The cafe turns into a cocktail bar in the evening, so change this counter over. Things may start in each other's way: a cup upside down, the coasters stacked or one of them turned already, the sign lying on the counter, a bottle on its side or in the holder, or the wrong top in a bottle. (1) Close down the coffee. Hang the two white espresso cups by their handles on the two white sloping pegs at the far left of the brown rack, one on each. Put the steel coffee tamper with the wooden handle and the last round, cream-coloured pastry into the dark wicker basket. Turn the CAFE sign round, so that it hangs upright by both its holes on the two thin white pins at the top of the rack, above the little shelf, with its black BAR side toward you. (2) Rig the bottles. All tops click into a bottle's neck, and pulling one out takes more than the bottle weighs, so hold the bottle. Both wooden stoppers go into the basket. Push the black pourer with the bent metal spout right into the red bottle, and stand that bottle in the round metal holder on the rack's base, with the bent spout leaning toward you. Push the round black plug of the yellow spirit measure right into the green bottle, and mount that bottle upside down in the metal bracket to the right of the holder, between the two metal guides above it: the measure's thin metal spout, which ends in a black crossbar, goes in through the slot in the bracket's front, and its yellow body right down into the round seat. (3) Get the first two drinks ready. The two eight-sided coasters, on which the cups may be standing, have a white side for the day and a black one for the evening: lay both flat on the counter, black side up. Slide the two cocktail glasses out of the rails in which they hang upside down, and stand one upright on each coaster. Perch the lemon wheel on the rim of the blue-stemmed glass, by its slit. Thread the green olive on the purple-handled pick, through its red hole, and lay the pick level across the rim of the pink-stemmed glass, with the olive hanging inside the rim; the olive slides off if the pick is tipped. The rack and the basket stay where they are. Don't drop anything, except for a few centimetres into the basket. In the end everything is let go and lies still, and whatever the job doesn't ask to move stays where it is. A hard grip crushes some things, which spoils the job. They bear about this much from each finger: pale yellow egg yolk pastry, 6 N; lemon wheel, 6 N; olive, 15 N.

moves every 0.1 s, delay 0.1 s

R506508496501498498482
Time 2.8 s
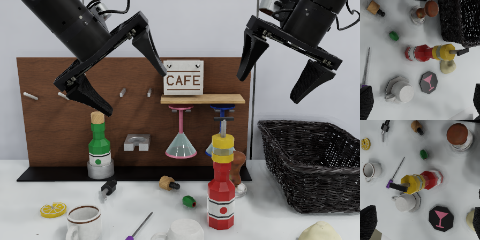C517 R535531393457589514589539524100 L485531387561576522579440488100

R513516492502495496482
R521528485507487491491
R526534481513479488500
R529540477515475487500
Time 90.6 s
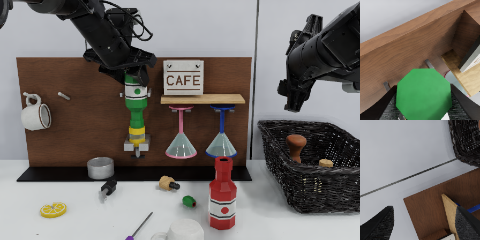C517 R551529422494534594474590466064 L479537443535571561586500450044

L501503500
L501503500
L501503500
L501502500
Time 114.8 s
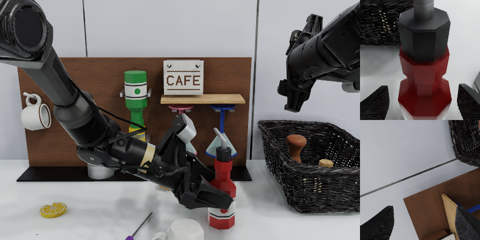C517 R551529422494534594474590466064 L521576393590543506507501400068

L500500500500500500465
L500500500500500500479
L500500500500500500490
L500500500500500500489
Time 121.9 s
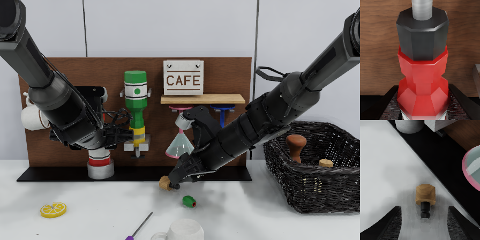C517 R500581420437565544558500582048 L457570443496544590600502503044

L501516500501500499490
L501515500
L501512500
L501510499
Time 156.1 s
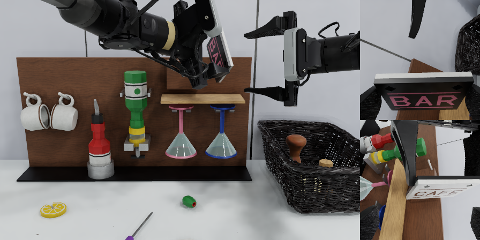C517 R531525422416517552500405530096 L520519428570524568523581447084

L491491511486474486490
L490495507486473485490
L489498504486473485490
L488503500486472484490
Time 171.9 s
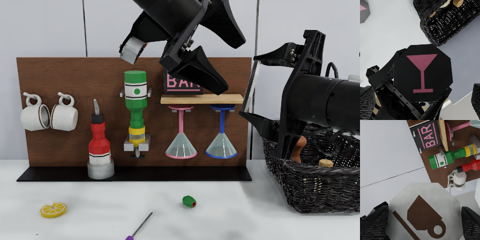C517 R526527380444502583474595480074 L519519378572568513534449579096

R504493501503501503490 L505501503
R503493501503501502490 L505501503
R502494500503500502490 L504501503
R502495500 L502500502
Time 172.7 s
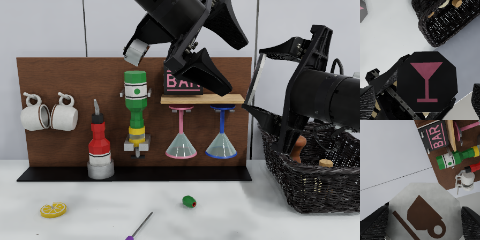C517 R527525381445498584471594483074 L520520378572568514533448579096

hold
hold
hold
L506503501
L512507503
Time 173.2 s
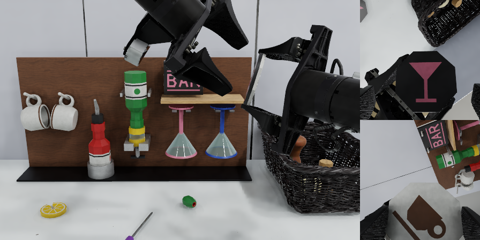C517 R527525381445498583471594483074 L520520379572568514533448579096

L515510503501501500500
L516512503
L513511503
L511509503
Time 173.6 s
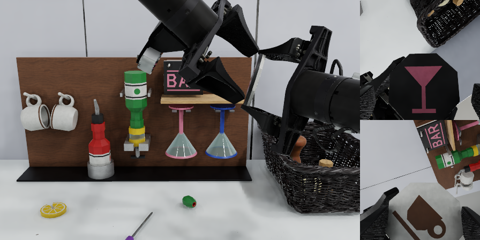C517 R527525381445498583471594483074 L525523379573567514533448579096

L506505502
L503502501
hold
hold
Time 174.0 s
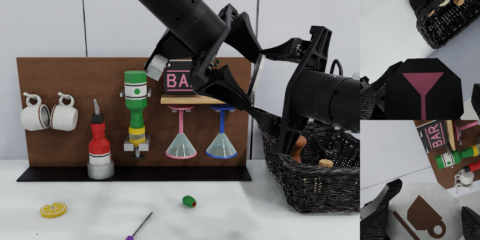C517 R527525381445498583471594483074 L527525380572568514533448579096

hold
L500500500500500500466
L500499500500500500466
L500500500500500500481
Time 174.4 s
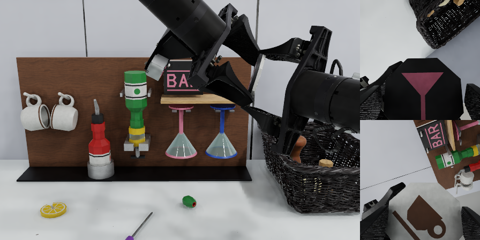C517 R527525381445498583471594483074 L527525380572568514533448579078

L500499500500500500490
L500499500500500500490
L500500500500500500490
R500500500500500499516
R500500500500500499516
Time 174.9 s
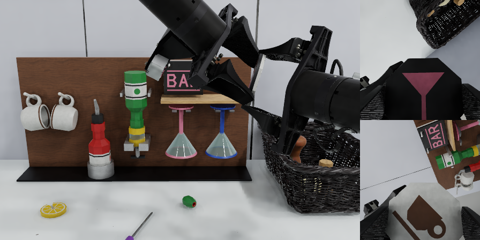C517 R527525381445498583471594483076 L527525380572568514533448579074

R500500500500500500510
hold
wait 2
R505500491
R511501483
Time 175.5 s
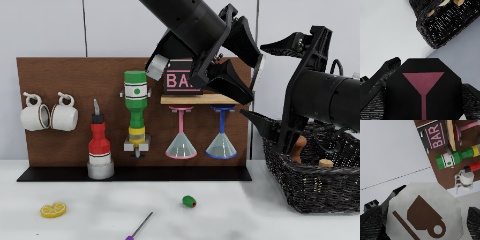C517 R527526381445498583471594483088 L527525380572568514533448579073

R515501476
R516499474
R511499486504501494460 L494511504501499504490
R507499500506503489460 L488522507501499509490
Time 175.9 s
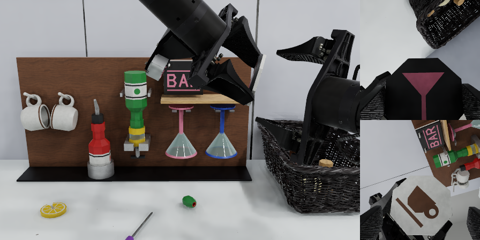C517 R532526374445499583472594483081 L527525380572568514533448579073

R500502520511505478460 L476542513503498517490
R495505535514507470477 L466559517503497524490
R493509547515508463490 L457566520504496528490
R493512552515508460500 L452568521505496530490
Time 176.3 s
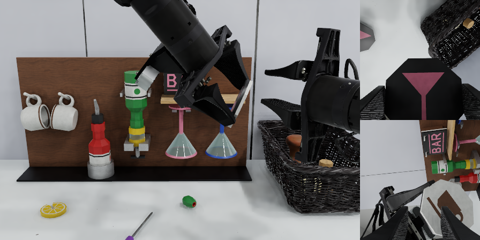C517 R530527379447501585496600496033 L521537383559579517542452577073

R494517553515507459500 L447563522506498531490
R494519552514506459500 L444559522507499531490
R496522551513505458500 L441555522508500532490
R497523551513505458500 L439552523509502532490
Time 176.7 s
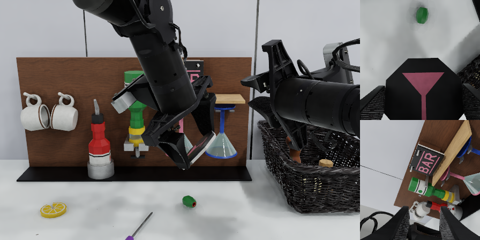C517 R527533396454508588540591513032 L506557389530593523556464575073

R499526550512504458500 L437547524510504533490
R500528549511503458500 L436543525511506534490
R502531548510502458500 L438537526512509534490
R503533547509501458500 L440533527513512535490
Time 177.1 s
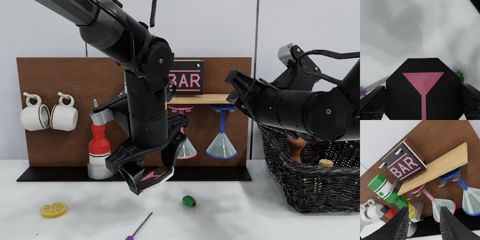C517 R526542412460515591577559524032 L487572396497594533570478568073

R504533543508500460500 L450527524512513531490
R505533540507500463500 L458523522510513527490
R504528535506500470500 L472523515506510518490
R503524531504500475500 L482525509504506511490
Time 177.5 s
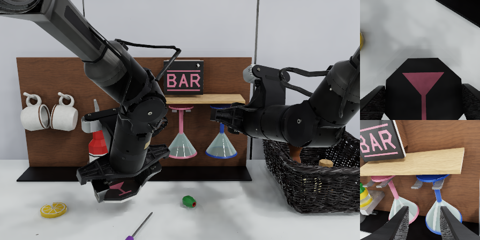C517 R526553425466522592594518530032 L472581404474585546584496554073

R501515526502500486500 L489524503502502506490
R499508523501501493500 L493521500500500503490
R500503515 L493513499
R500500508 L494507498
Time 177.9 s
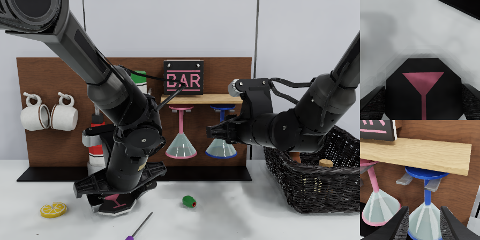C517 R526559433469524592595501532032 L470588406472582549586499551073

R501500504 L494503499
R502500503 L493502499
R502500503 L493502499
R502500503 L493502499
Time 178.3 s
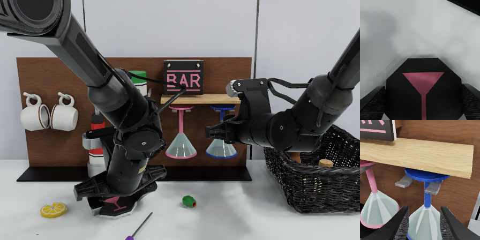C517 R526559434469524592595500532032 L470589406472583549586499551073

R501499502 L494502499
L496502498
L497501498
L498500499
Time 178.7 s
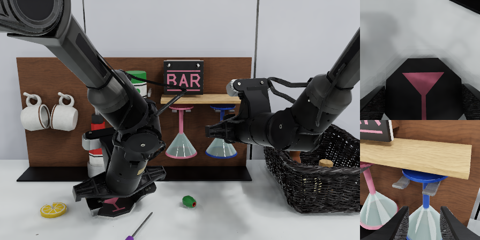C517 R526559435470525592595501531032 L470589406471582549586500551073

L498500499
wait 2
L499500500500500500516
L500500500500500500516
R498502507 L503492494500500500510
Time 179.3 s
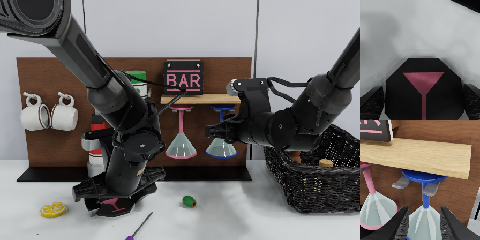C517 R526559435470525592595501531032 L469589405471582549586500551083

R496503515 L507483489
R494505520 L509473484
R495507521 L513468481
R495507518 L512471483
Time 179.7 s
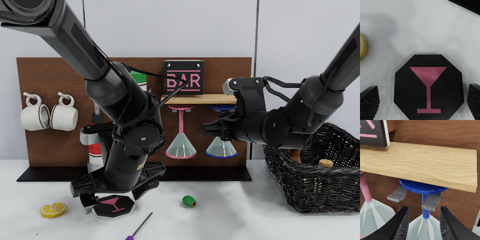C517 R524559440470524592595501531032 L470585402470582549586500552088

R496507515 L510476485
R498505509 L506486490
R499504504 L504493494
R500502501 L503497497
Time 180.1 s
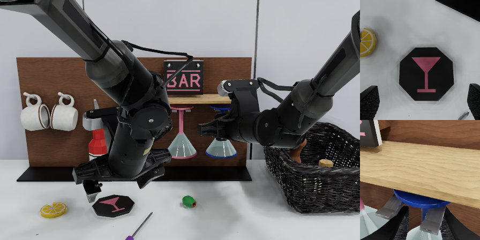C517 R523561444470524592595501531032 L472578399470582549586500552088

L503497498
L503497498
L503497499
L502498499
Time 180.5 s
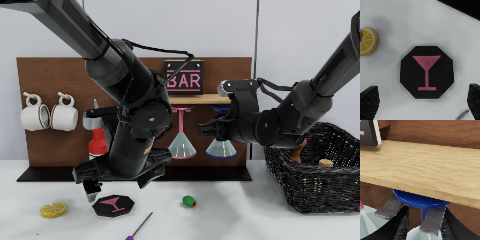C517 R523561444470525592595501531032 L472577398470582549586500551088

hold
hold
hold
hold
R500500500500500500468
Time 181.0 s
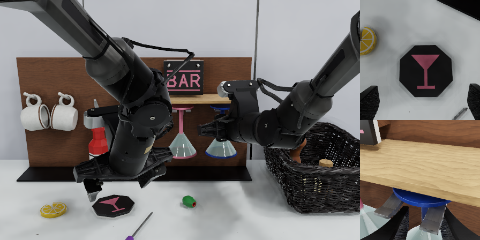C517 R523562444470525592595501531032 L473577398471582549586500551088

R500500500500500500468
R500500500500500500483
R500500500500500500493
R500500500500500500493
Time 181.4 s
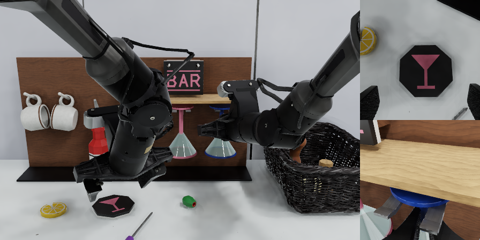C517 R523562444470525592595501531009 L473577398471582549586500551088

R500500500500500500493
L509494502500502496500
L517487503499504491500
L533473505500509484500
L547460510502513477500
R499498490 L552449513505515474500
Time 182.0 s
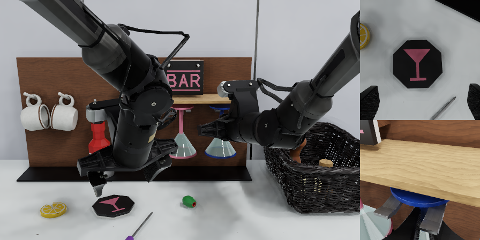C517 R523561444470525592595500531009 L478572397480585548588493547088

R498496479 L552443514507516474500
R498496468 L547438513510515475500
R497496461 L543435513512514476500
R496499458 L538430513514513477500
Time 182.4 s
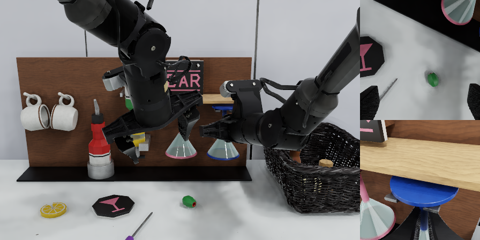C517 R524561438471525592595501530009 L494555400512583554589467531088

R497498459 L535426513516512478500
R500492466498501503492 L530423512518510480500
R503486473494503507492 L526421511519509481500
R506480484491505511492 L519428509518507483500
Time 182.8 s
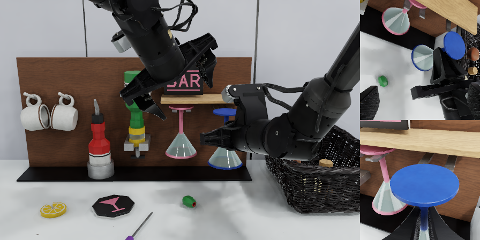C517 R523560427471527592595502530009 L505534402536570562582445514088

R508476491488506514492 L515434508516506485500
R509476494485506517492 L511449510513504488500
R509477494483507519493 L509461511511503490500
R509478494483507521492 L509476514508501493500
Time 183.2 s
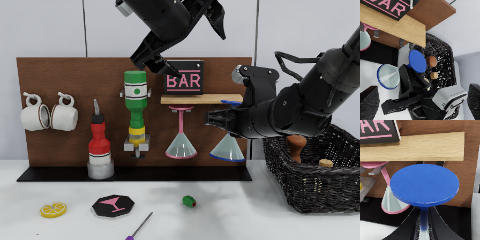C517 R526554423473537589596519522009 L510517404549555567574433500088

R509478494483508522492 L509487516506500496500
R508480494482508524492 L506492515505499497500
R506481493481508525492 L503496512504499498500
R504483493480508527492 L502495510503499498500
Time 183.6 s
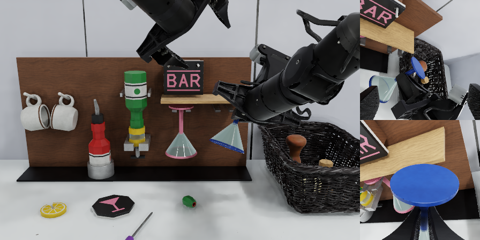C517 R528549421471549582590544506009 L512514406552551568572430498088

R501483492479508528492 L501494509503499498500
R499483493478509531492 L501494508503499498500
R497482494478509533492 L501494508503499498500
R494480496478510536492 L501495506503499498500
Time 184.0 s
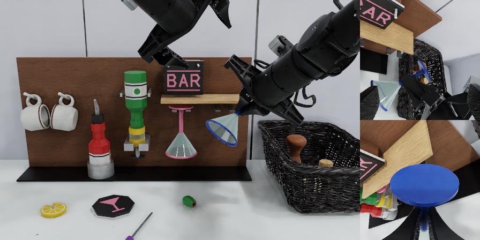C517 R529546419463558572571568483009 L512514407552551569572430497088

R492478497477510538492 L500496504
R491477498477509538492 L500498502
R490478499477508538492
R490480499478506536492
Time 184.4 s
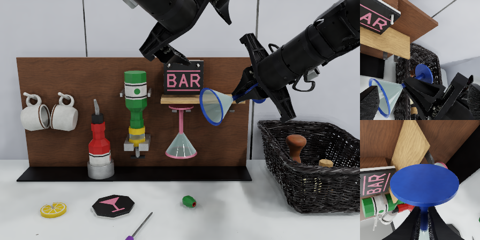C517 R527539419447557563536582456009 L512513408552548570570429496088

R489482498477505536492
R491483497478503535492
R492482496479502534492
R494482495481501532492
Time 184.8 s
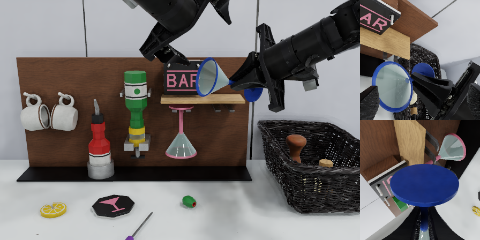C517 R525534420432548555501576434009 L512513408552548570570429496088

R496482495483500530492
R498485496487499524492
R499487496490499519492
R498491497494499512492
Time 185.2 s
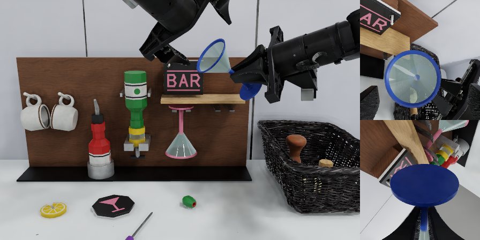C517 R525530419420536549479560423009 L512513408552548570570429496088

R497493497497499507492
R497496497498499504493
R498497497499499503492
R498498497499499502492
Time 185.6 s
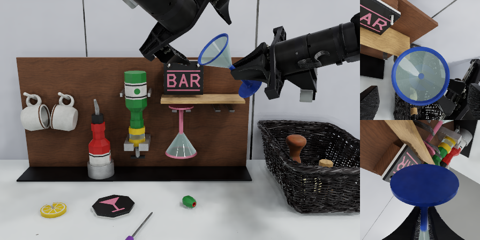C517 R525529419418532548476556421009 L512513408552548570570429496088

R498498497
R498499497
R499499498
hold
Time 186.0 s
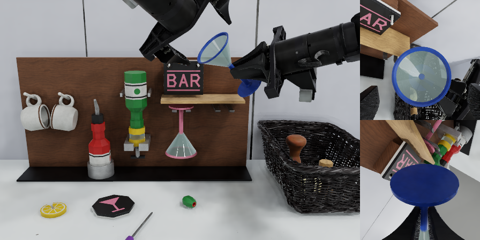C517 R524528419418531547475556421009 L512513408552548570570429496088

hold
hold
hold
L503503505
L506506511
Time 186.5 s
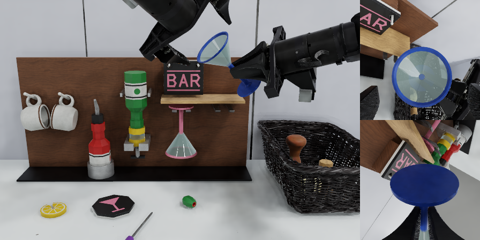C517 R524528419417531547475555420009 L512513408552548570570429496088

L509507514500500501500
L510505516
L510502514
L508502512
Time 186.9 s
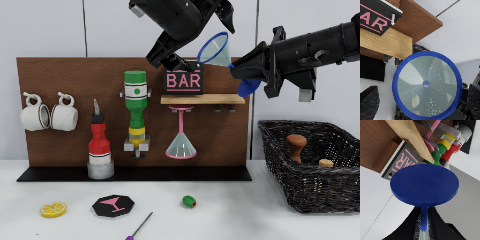C517 R524528419417531547475555420009 L515517412552549570571430497088

L505500507
L502498503
L501496501
L501495501
